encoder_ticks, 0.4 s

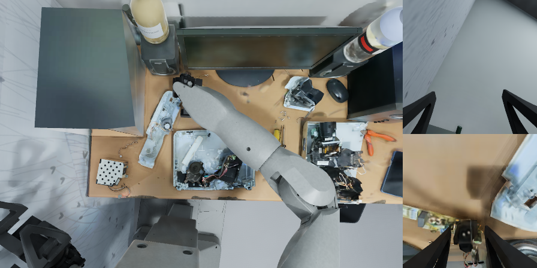R joints -57 -22 85 74 55 33 62, 628 18 27, 21 2 -98, -9 100 0, 45. L joints -50 -7 -2 -159 22 -26 11, 257 231 556, 68 11 73, -19 -93 31, 90. Camera 411 -58 957, 5 1 -100, 13 -99 0
1405,1803,3013,2889,2675,2426,2752,45,1480,1968,2027,236,2298,1758,2171,90

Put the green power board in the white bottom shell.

1405,1803,3013,2888,2676,2426,2751,0,1480,1968,2027,236,2298,1758,2171,89
